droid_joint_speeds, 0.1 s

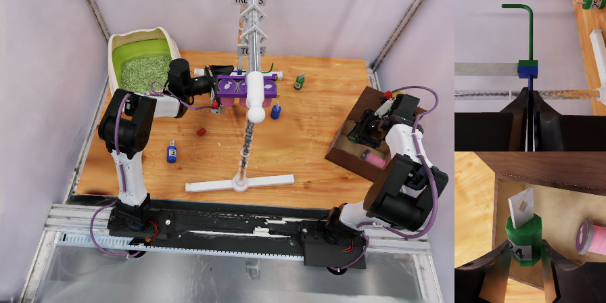R joints -24 80 52 -29 -16 2, 309 -389 107, 58 5 -82, -29 -92 -26, 31. L joints -16 112 62 47 53 94, 475 49 214, 36 -93 -3, 0 4 -100, 5. Camera -193 27 921, 46 2 -89, 6 -100 1

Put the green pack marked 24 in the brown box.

[0.01, 0.17, -0.22, 0.29, -0.01, 0.00, 0.82, 0.00, 0.00, 0.00, 0.00, 0.00, 0.00, 1.00]
